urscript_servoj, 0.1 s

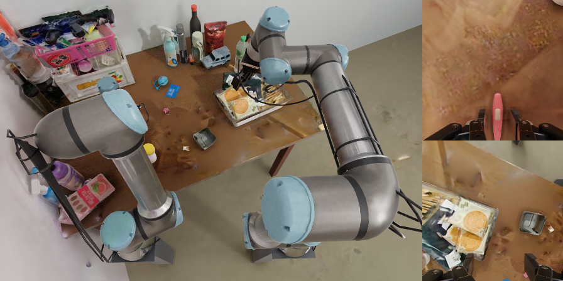R joints 91 -95 97 -103 -80 -44, 500 -119 338, 18 18 -97, -71 70 0, 68. L joints -66 -109 -118 -42 90 -38, 516 392 15, 0 0 -100, -89 46 0, 36. Camera -152 8 1055, 49 -1 -87, -2 -100 0
servoj([1.5839, -1.6546, 1.6916, -1.7905, -1.3942, -0.7613]) # right
rq_move(57) # right
servoj([-1.1453, -1.9082, -2.0645, -0.7365, 1.5668, -0.6586]) # left
rq_move(151) # left

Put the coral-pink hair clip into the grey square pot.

servoj([-1.1459, -1.9089, -2.0640, -0.7376, 1.5664, -0.6593]) # left
rq_move(159) # left
